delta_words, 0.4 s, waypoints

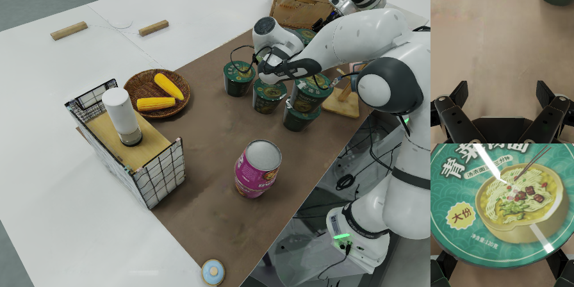R 557 691 1111, -53 83 -19, -24 7 97, 88. L 294 701 867, 30 87 40, 76 3 -65, 88. Camera 755, 6 83 55, 100 -7 0

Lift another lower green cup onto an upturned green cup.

R left 94 down 10 near 12 tipnear 1 ccw 8 tipleft 3 L right 0 tipaway 0 close 1
